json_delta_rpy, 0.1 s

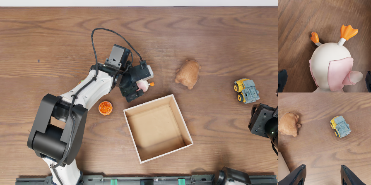R 190 -294 289, 64 -13 -76, -28 -96 -7, 42. L 365 33 46, 20 -47 -86, -93 -36 -1, 91. Camera 34 34 879, 33 -1 -94, -1 -100 1

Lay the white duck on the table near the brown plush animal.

{"right": {"grip": 0.44}, "left": {"position": {"x": 0.4, "y": -1.8, "z": -4.3}, "rotation": {"roll": 0.1, "pitch": -0.1, "yaw": -0.2}}}
